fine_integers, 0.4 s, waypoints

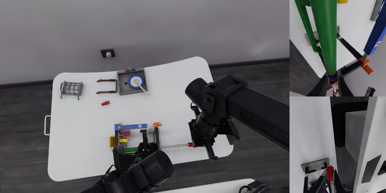R 194 -172 146, -33 15 -93, -94 4 34, 11. L 195 -45 142, 46 -35 -82, 86 -4 51, 15. Camera 135 -7 743, 37 -5 -93, -13 -99 0
19363,-17203,14594,20164,-21646,-5174,1135,19478,-4482,14229,19130,16626,1703,1481

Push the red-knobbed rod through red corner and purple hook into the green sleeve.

19431,-15195,14594,20428,-21695,-5644,0,19396,-4679,14263,19111,16642,1602,0
